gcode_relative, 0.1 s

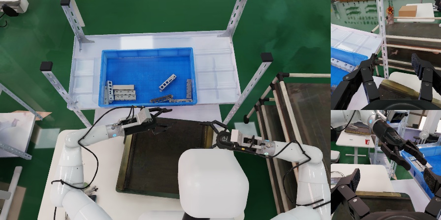R 392 -64 539, 22 97 -9, 96 -20 18, 99. L 502 32 497, 34 -92 -19, -94 -33 -10, 60. Camera 59 58 1363, 48 1 -88, 1 -100 -1

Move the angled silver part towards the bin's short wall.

T2 G91 G1 X11.0 Y0.2 Z-3.5 A0.6 B0.3 C1.1 S60.2
